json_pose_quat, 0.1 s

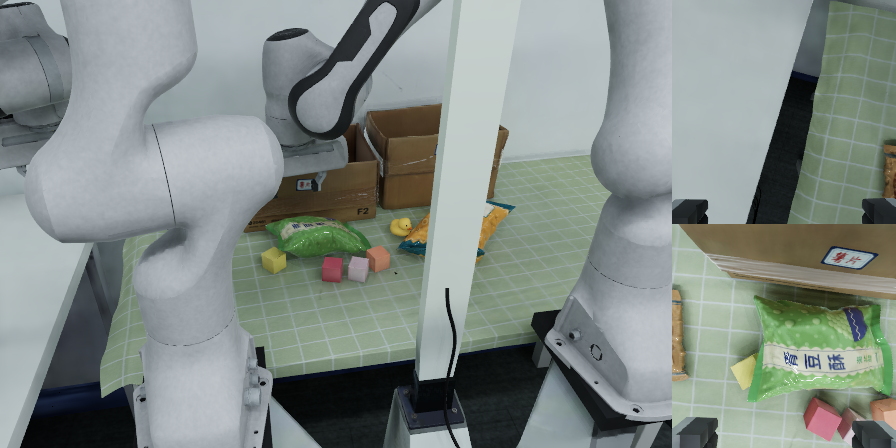R 364 133 178, 1 0 -100, 15 -99 0, 69. L 401 540 226, 0 0 -100, 27 -96 0, 78. Camera -530 207 691, 82 -14 -55, -17 -99 0
{"right": {"position": [0.364, 0.133, 0.178], "rotation": [0.000, 0.997, 0.075, 0.005], "gripper": 0.069}, "left": {"position": [0.401, 0.540, 0.226], "rotation": [0.002, -0.990, -0.138, -0.001], "gripper": 0.078}}

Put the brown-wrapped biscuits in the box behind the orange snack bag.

{"right": {"position": [0.368, 0.165, 0.162], "rotation": [0.002, 0.997, 0.078, 0.005], "gripper": 0.070}, "left": {"position": [0.401, 0.541, 0.226]}}
